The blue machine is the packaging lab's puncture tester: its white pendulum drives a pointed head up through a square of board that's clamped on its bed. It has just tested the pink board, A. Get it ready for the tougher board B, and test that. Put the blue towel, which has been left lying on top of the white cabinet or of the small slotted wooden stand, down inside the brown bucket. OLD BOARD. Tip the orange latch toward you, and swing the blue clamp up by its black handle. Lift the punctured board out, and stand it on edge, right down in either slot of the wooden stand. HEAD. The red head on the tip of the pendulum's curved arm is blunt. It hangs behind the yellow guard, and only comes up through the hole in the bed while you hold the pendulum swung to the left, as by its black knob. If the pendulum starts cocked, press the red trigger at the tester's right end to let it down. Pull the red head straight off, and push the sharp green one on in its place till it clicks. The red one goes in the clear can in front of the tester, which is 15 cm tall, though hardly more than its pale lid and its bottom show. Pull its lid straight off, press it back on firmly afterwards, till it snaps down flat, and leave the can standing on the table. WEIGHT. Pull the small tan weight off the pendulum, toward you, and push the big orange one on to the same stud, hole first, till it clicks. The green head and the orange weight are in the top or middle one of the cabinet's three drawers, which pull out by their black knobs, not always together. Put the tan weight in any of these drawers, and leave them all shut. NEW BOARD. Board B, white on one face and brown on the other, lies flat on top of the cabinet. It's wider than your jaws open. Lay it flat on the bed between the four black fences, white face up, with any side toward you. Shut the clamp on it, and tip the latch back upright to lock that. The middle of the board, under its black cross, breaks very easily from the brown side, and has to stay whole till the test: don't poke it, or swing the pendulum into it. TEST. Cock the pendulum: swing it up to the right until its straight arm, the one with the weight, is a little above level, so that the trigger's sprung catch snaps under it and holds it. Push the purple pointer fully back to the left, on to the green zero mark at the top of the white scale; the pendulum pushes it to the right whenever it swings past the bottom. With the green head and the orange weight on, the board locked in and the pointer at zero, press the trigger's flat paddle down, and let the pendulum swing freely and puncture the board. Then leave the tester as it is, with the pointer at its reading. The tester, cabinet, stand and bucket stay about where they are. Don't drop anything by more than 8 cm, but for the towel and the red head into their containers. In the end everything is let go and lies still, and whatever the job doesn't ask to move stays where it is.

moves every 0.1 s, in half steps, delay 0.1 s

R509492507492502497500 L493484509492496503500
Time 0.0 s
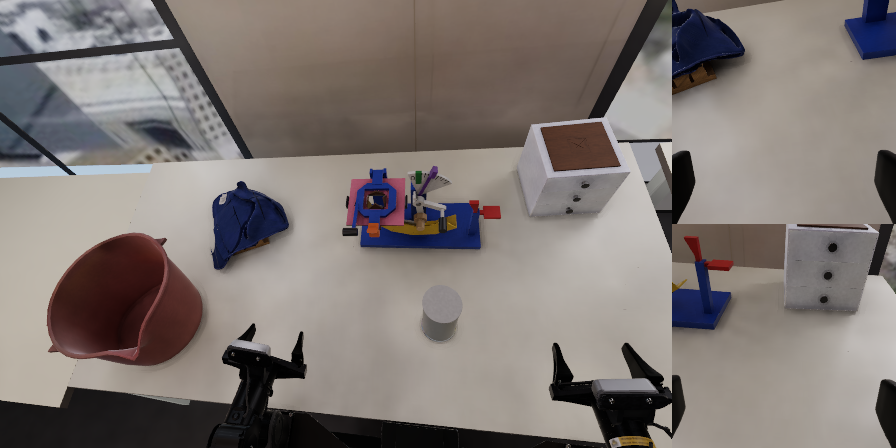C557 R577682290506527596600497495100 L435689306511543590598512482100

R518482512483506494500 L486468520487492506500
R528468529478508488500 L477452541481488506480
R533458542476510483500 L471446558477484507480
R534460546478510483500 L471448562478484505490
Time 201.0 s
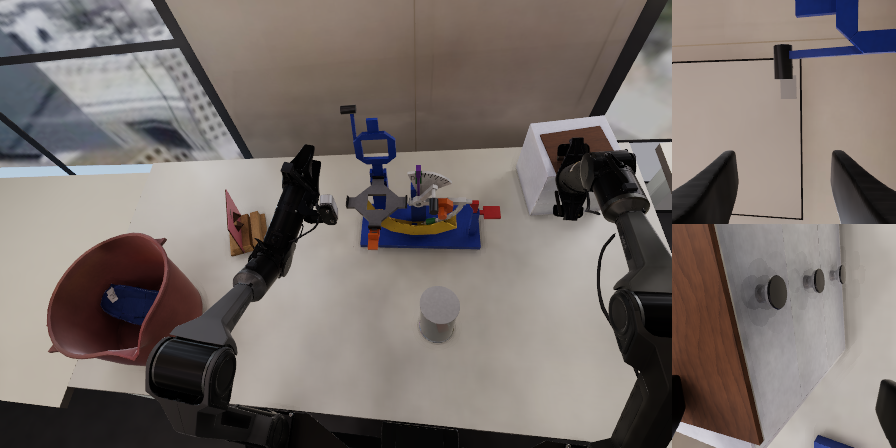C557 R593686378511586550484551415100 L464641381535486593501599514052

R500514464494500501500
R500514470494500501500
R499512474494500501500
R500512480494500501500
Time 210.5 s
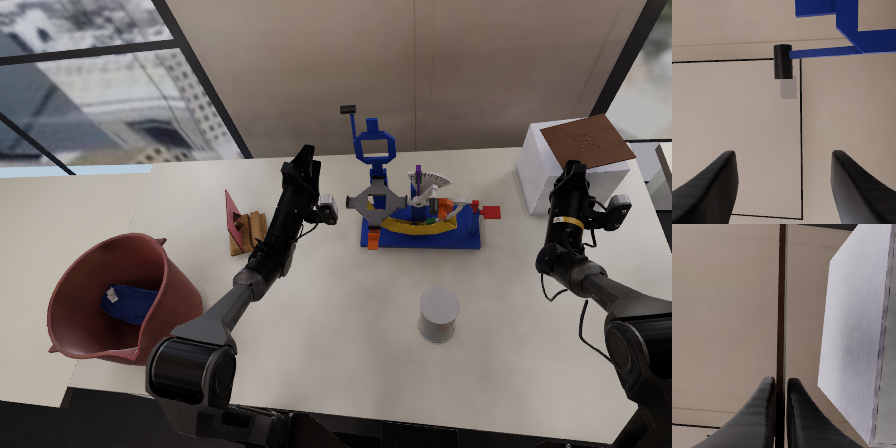C557 R591667376538500593512599495004 L464641381535486593501599514052

R432480504479486456497
R424474505483484458497
R420470504485484459497
R434476504488486469497
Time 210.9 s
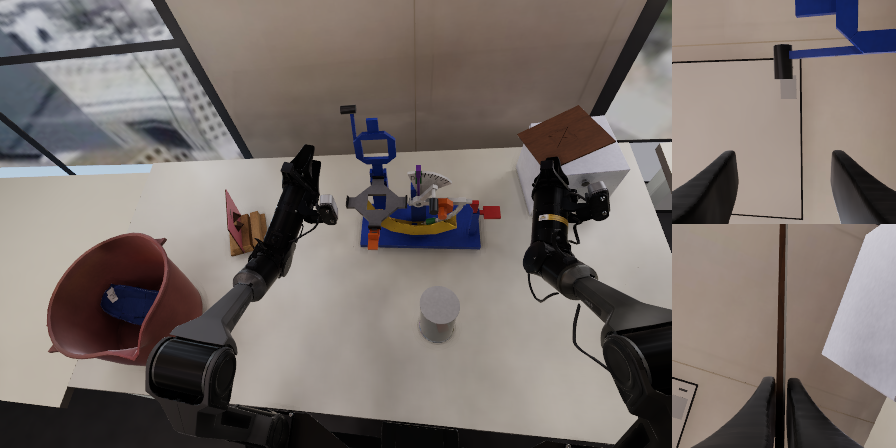C557 R580662377530500595536593488004 L464641381535486593501599514052

R434474502493486473497
R430470500495486474497
R424466501497484472497
R442476501496488480497
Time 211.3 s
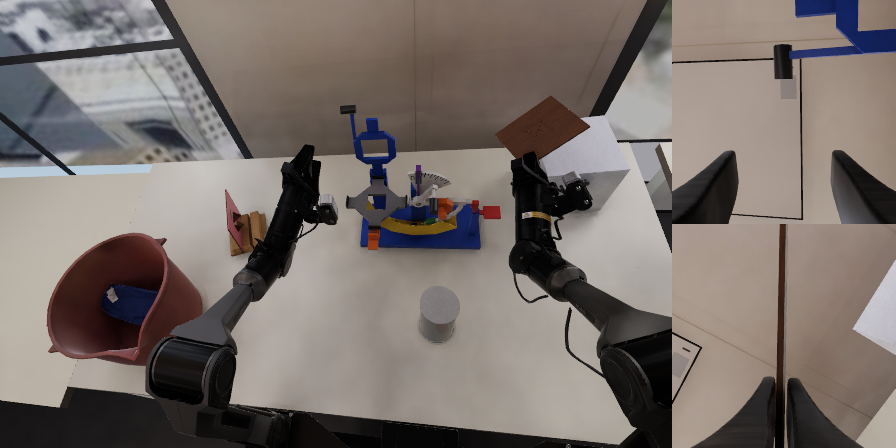C557 R569657377522499598551585490004 L464641381535486593501599514052

R443476499498488482497
R435474498498486480497
R425466495499484478497
R439474497500488482497
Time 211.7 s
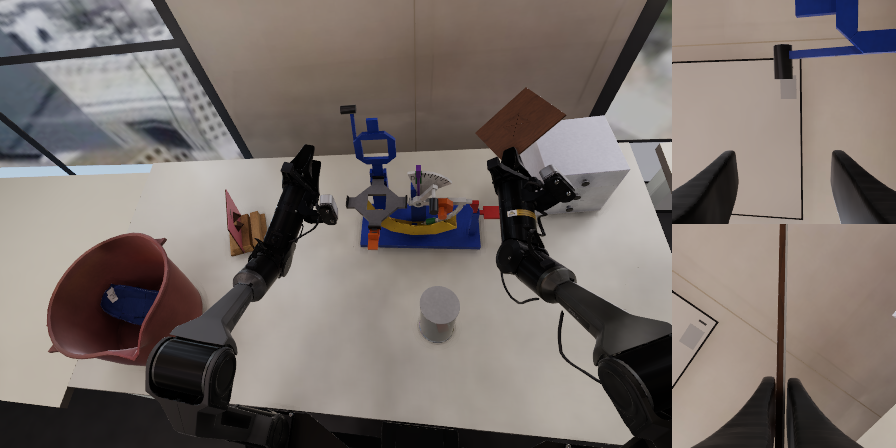C557 R558651377514496599561579494004 L464641381535486593501599514052

R439474495502488482497
R433472492501488478497
R424468489503486475497
R441474491502488480497
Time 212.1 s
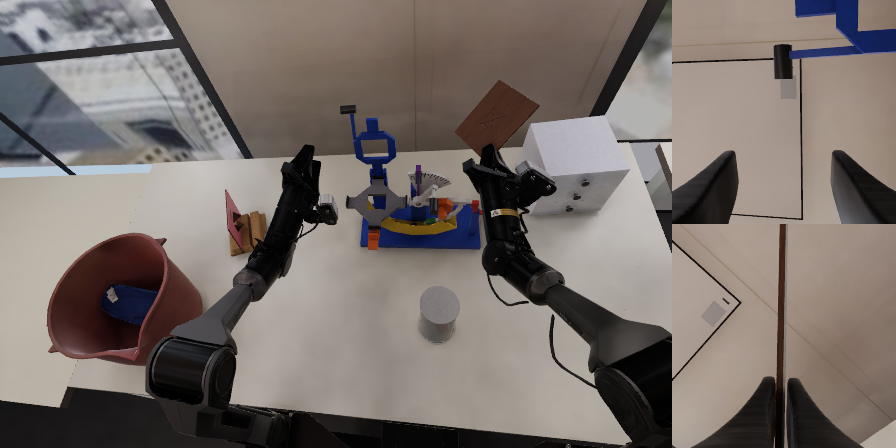C557 R547646376507493600569572500004 L464641381535486593501599514052

R440476489501488478497
R432476488503488473497
R426472485505486471497
R417472482504486467497
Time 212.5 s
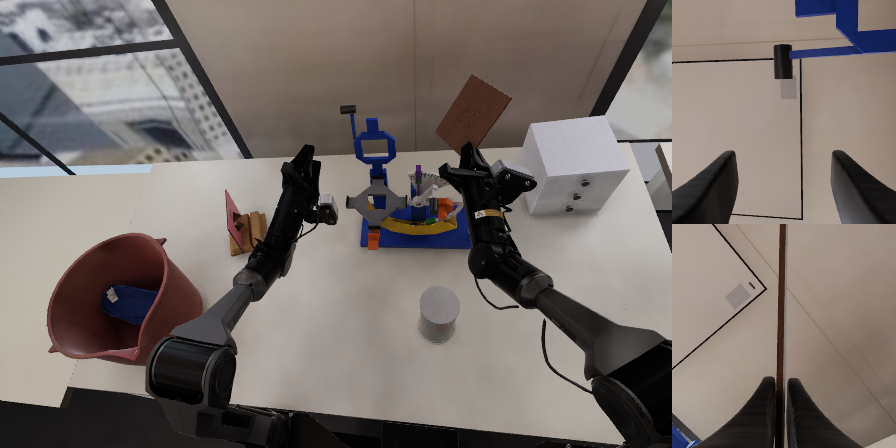C557 R538642375500490600576564506004 L464641381535486593501599514052

R417474478506486463497
R438482483504490469497
R440488483506490465497
R435488482507492459497
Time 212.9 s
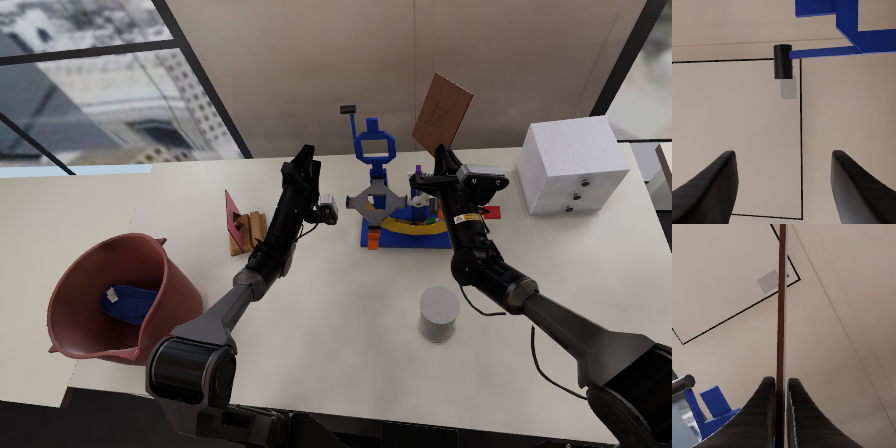C557 R524637371490487599587548515004 L464641381535486593501599514052

R433492480508492453497
R429496478508492449497
R437506481508494449497
R444512485508494447497
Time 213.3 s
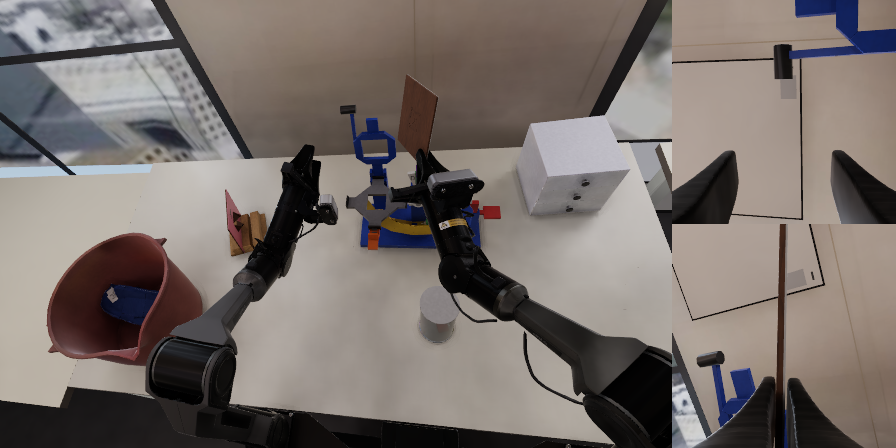C557 R515633367482484597595524521004 L464641381535486593501599514052

R448520488508496447497
R450522490508496447497
R455526491508498447497
R457528491508498447497
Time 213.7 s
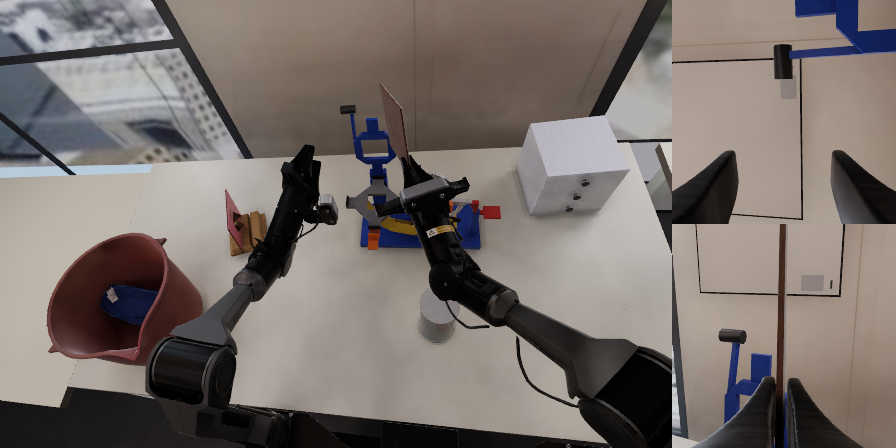C557 R507634364476484596597496523004 L464641381535486593501599514052

R461530493508498447497
R465532494508498447497
R467536496508500447497
R469540496508500447497
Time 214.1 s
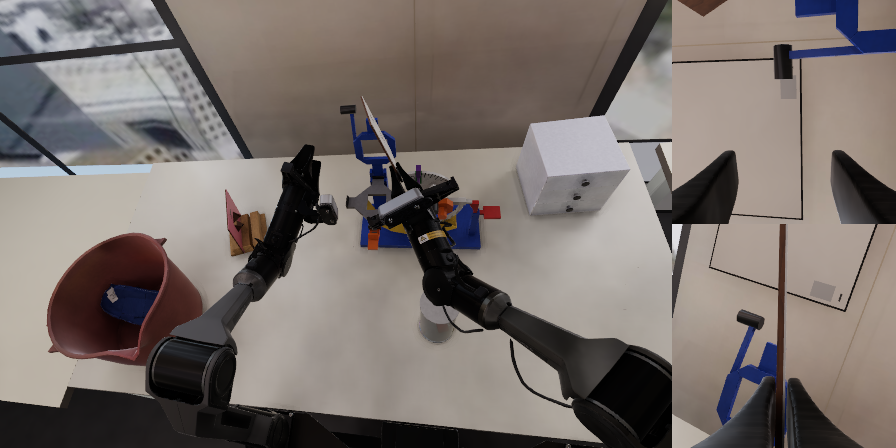C557 R503636363473485595593472523004 L464641381535486593501599514052

R471544495508500447497
R475546497508500447497
R480550498506500447497
R482554498506500447497
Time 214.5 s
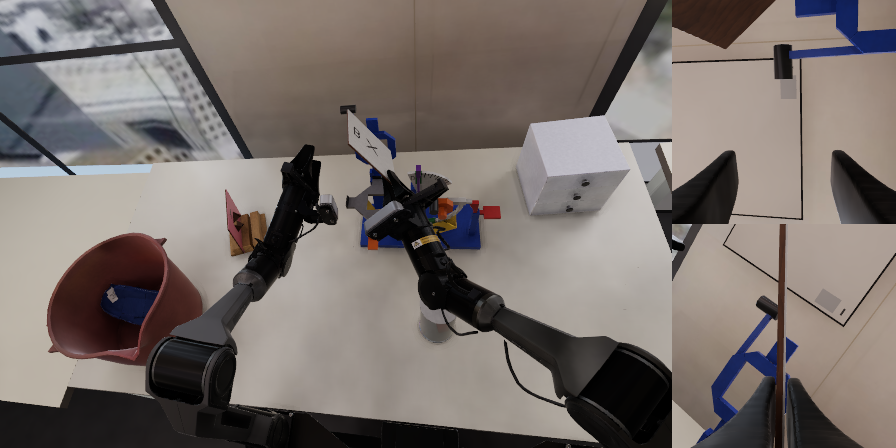C557 R499641362469488594580443519004 L464641381535486593501599514052

R484556498506500447497
R484558498506500447497
R488558499506500447497
R490558501506500447497
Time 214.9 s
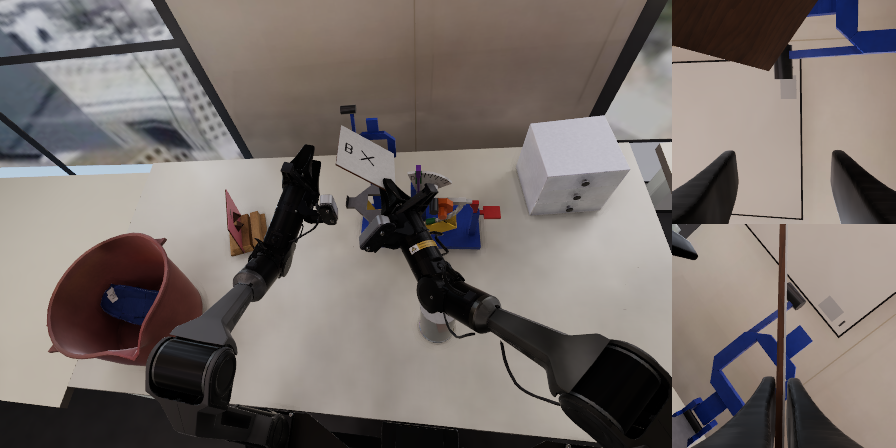C557 R497646362467492594560422515004 L464641381535486593501599514052

R494560503506500447497
R496562502506500447497
R500564504504500447497
R500566504504498447497
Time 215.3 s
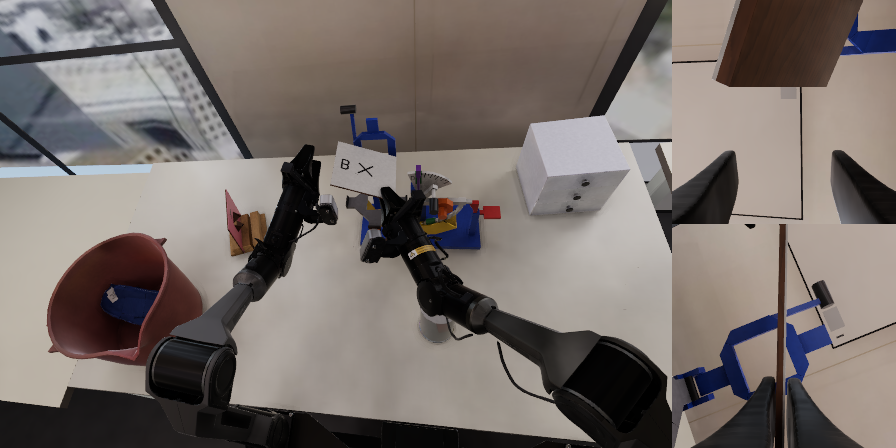C557 R496653361465497594536407510004 L464641381535486593501599514052

R505566505504498449497
R509570507502498449497
R513572510497500460497
R514566512493500473497
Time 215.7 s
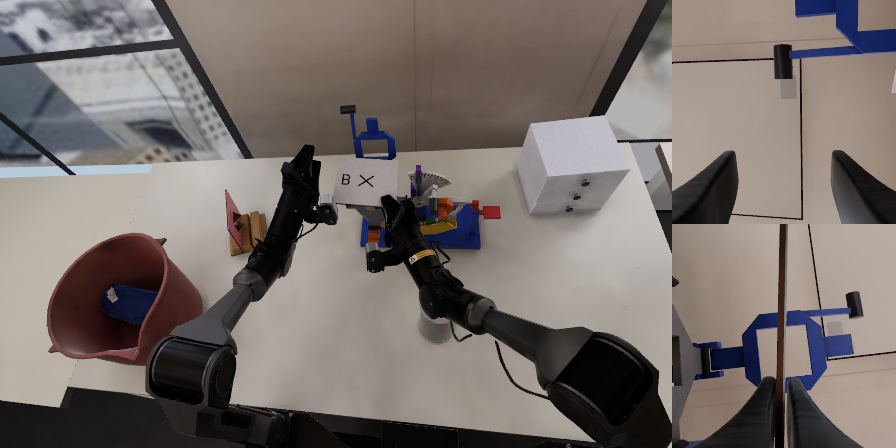C557 R496660362464502593510401506004 L464641381535486593501599514052

R512560513490500481497
R509546509493498489497
R509542509491498493497
R509540509490500497497
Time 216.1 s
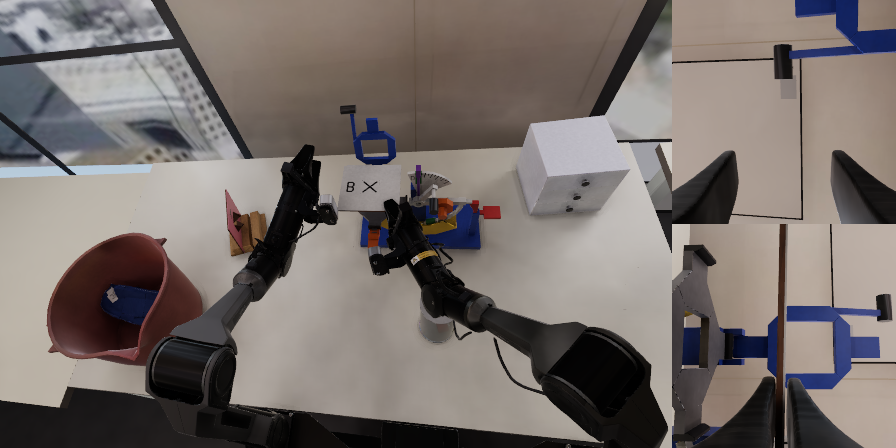C557 R497666363464506593501400507004 L464641381535486593501599514052

R509540509490500497497
R509540509488500499497
R511540509488500499497
R509540509488500499497
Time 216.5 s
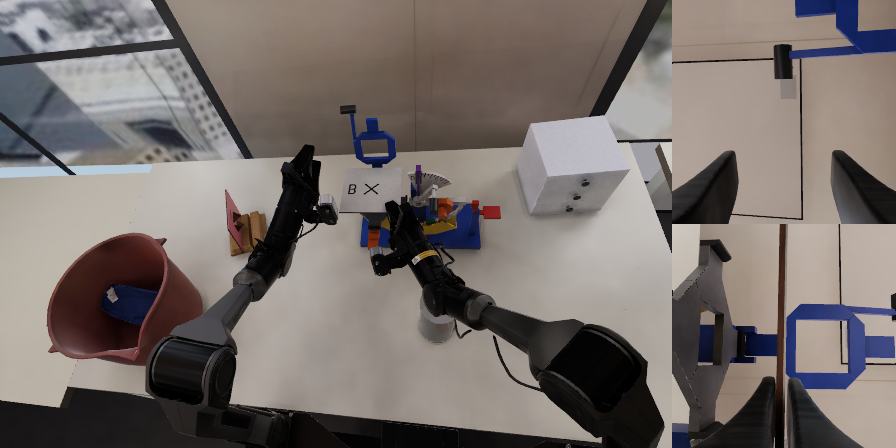C557 R498669364464509593500400510004 L464641381535486593501599514052

R509534507490500499497
R507530505492500499497
R507524505494500499497
R506522503
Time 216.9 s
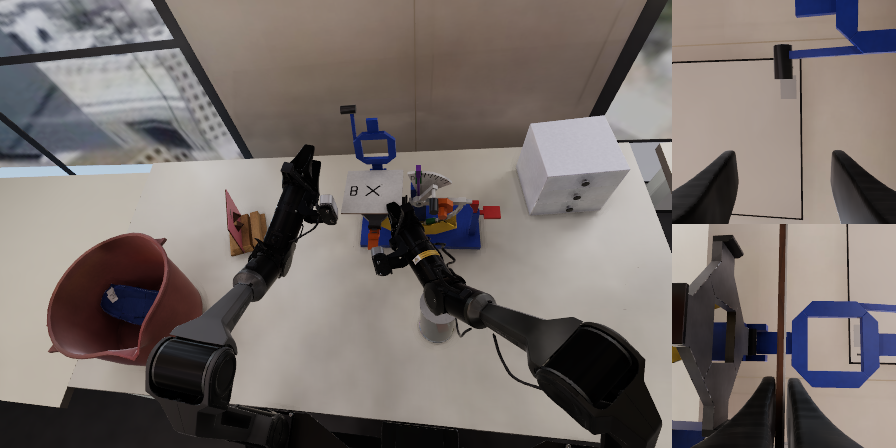C557 R498671364464511593500401512004 L464641381535486593501599514052

R506520503
R506520503
R504518502
R502514500
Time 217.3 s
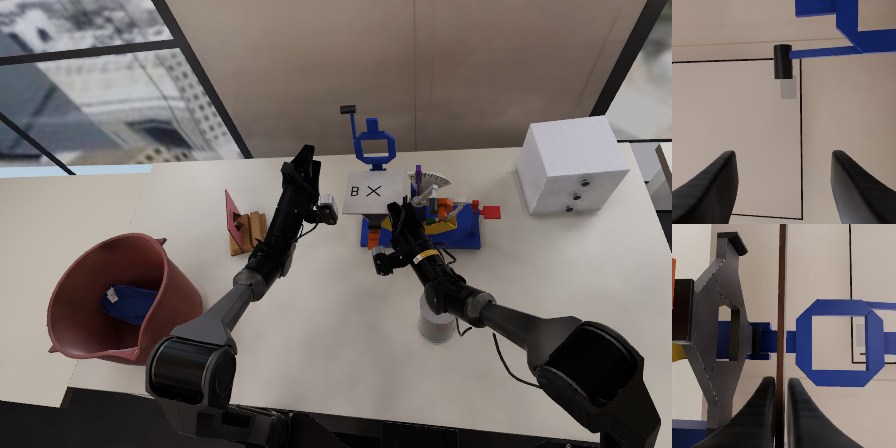C557 R499672365464512593500401513004 L464641381535486593501599514052

R502508500
hold
hold
hold
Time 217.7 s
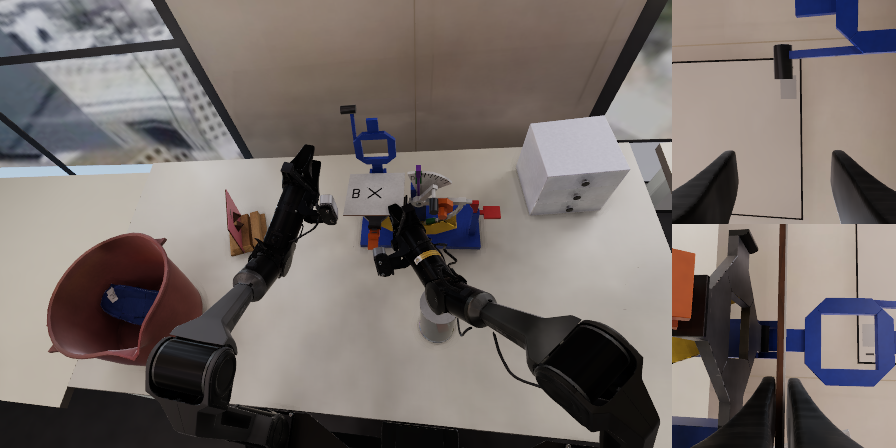C557 R499674365464513592500401514004 L464641381535486593501599514052

hold
R498506500
R498512498
R498516498
R498516498
R498508498
R498506498
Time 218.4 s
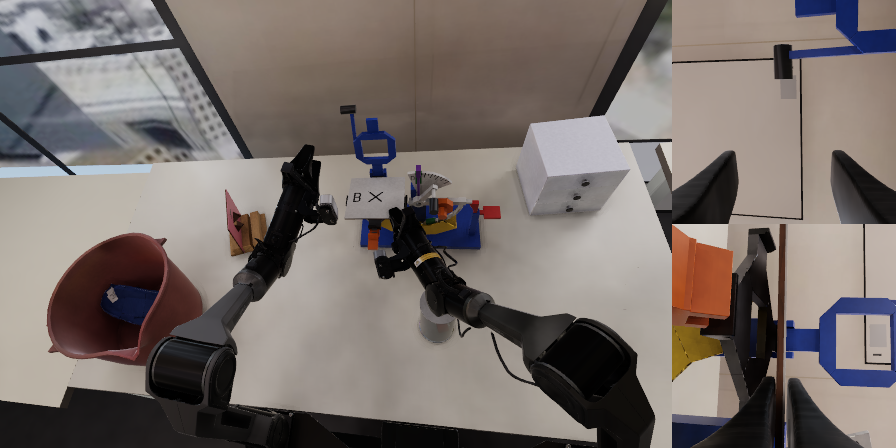C557 R499677365464515592499401516004 L464641381535486593501599514052

R496506498502500502497
R496504498
R496502498
R496502498
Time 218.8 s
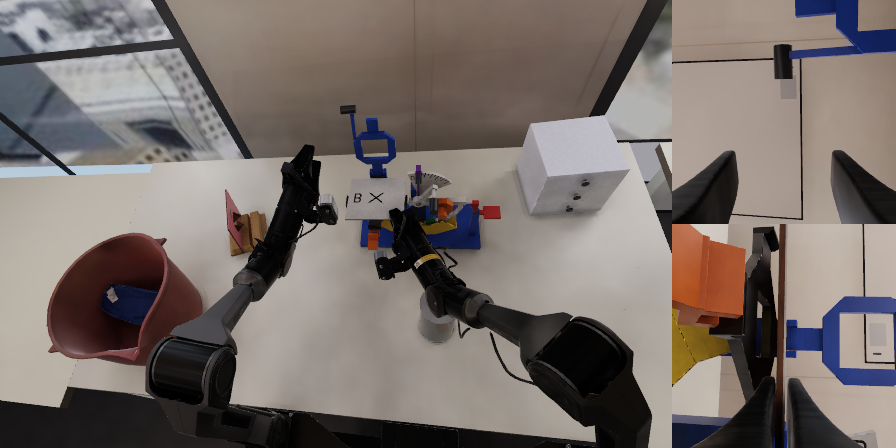C557 R499678365464514592500401515004 L464641381535486593501599514052

R496502498
R496502498
R496502498
R498502498
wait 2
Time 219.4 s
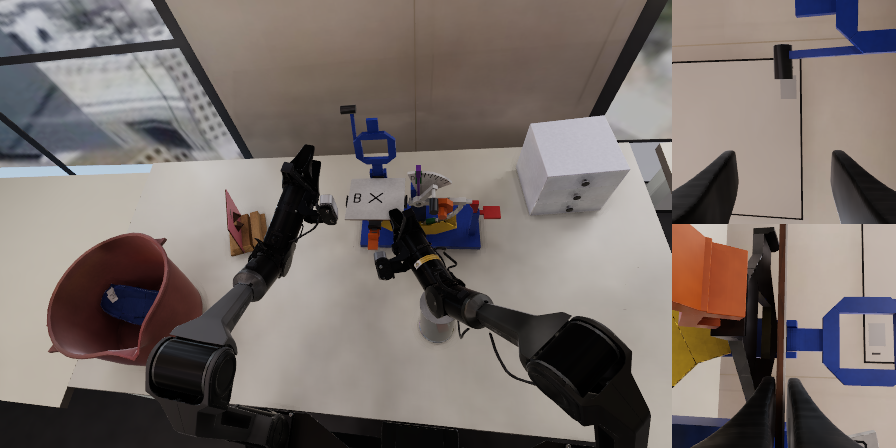C557 R499678365464514592500401515004 L464641381535486593501599514052

hold
hold
R500500500500500500540 L516496518
R500500500500500500540 L533492538498500498500
R500500500500500500540 L545488559
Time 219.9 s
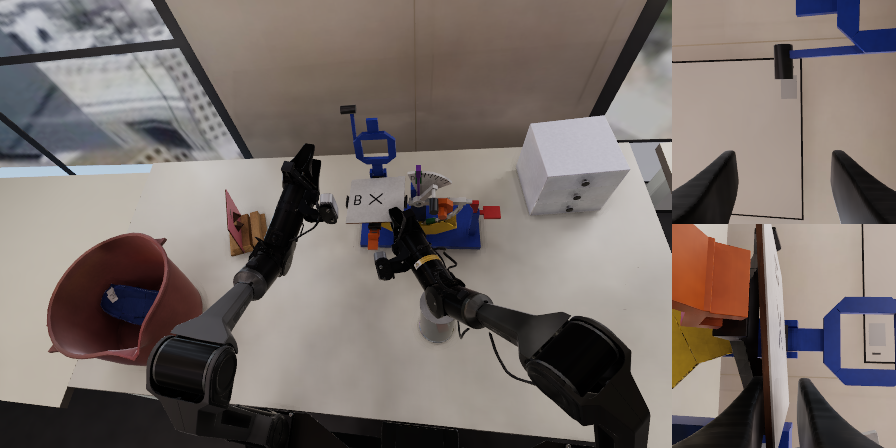C557 R499678365464514592500401515025 L464641383535486593501599515052

R500498500500500500523 L553488568
R500498500500500500509 L548492565
L543494559500500500500
L539494554
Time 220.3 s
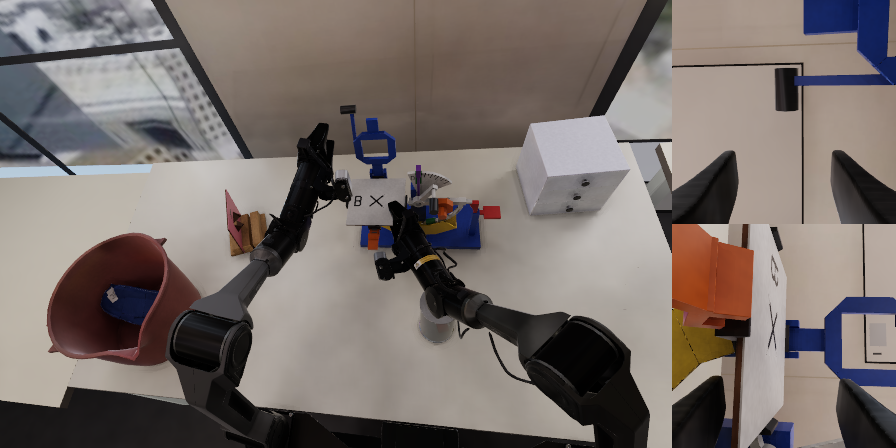C557 R499679365464514592500401515057 L472639393535486593501599514052

L526496535
L516498516
R512498478 L509498505
R525498459 L506498501
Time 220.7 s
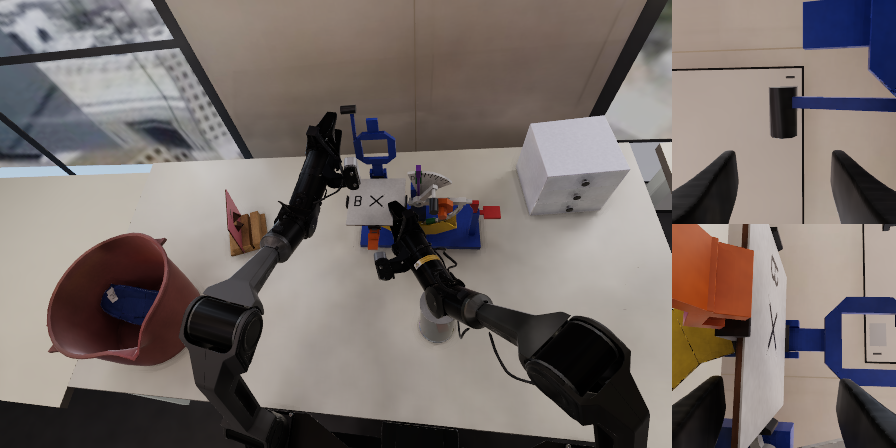C557 R499679364464514592500401515057 L476638399535486593501599515052

R538496445 L506500501
R539490441 L506500501
R527476454499498510500 L504500500
R514466468494496517500
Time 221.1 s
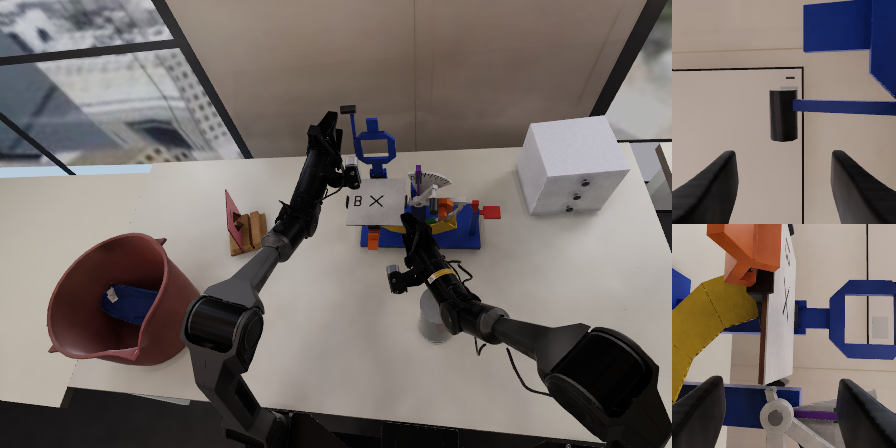C557 R506679356465516592500401516057 L476638399535486593501599514052

R506452485487496528500
R503446496478496535500
R510448503472498538460
R517446508471500540460
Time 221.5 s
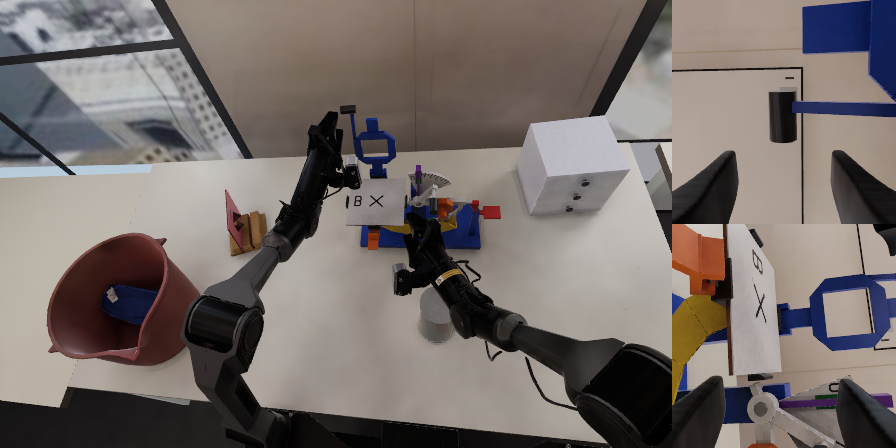C557 R507672353461517590514404524050 L476638399535486593501599514052

R525450509468502538460
R531456508466504536478
R539464505466508534495
R545470505464510533500
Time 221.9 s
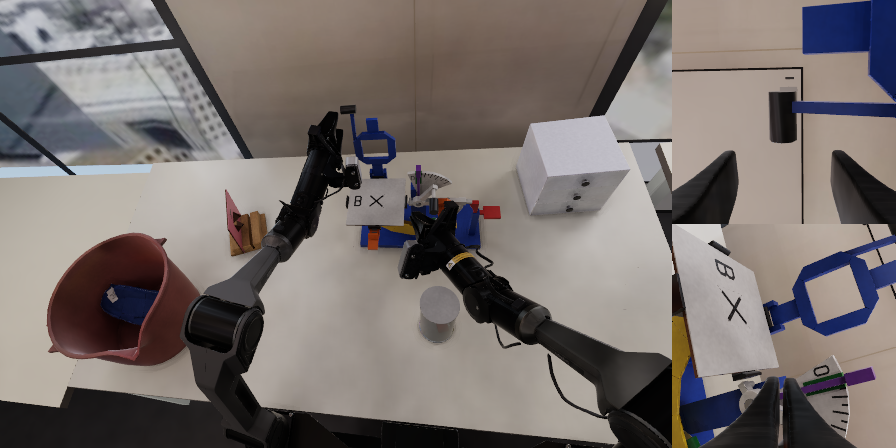C557 R511665354459525588535415540000 L476638399535486593501599514052

R551480502463514531500
R555486501463514531500
R556494499463516529500
R558500497463518529500
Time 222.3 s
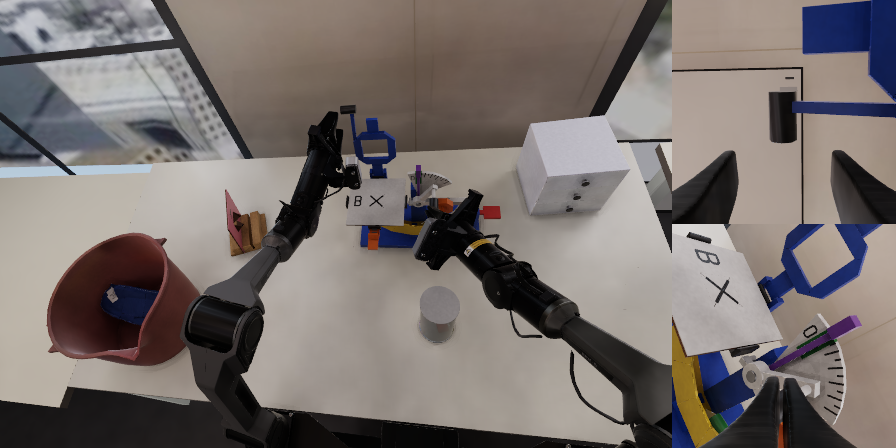C557 R519662355461536585552432552000 L476638399535486593501599514052

R558506497465520526500
R560512497465520524500
R560518499463522527500
R558520499463524525500
